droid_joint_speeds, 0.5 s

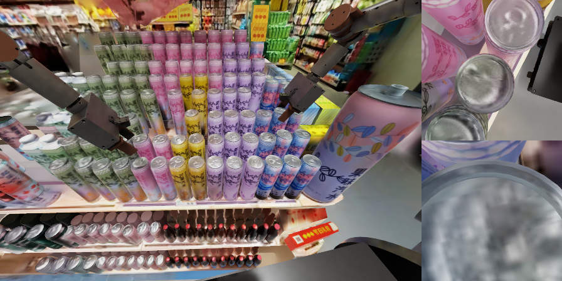R joints -102 -78 91 -100 13 -57 112, 599 -374 318, 12 39 -92, 95 -31 -1, 62. L joints -73 64 70 -110 15 -45 -139, 517 179 328, 13 -38 -92, -95 -31 -1, 72. Torso joints 567. Base. Head -10 42. Camera 149 -14 617, 75 -12 -65, -17 -99 -1

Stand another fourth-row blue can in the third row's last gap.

[-0.01, 0.00, 0.00, -0.02, 0.00, 0.03, -0.01, 0.71, 0.00, 0.00, 0.00, 0.00, 0.00, 0.00, 0.00, 0.00, 0.000, 0.000, 0.000, 0.000, 0.00, 0.00]
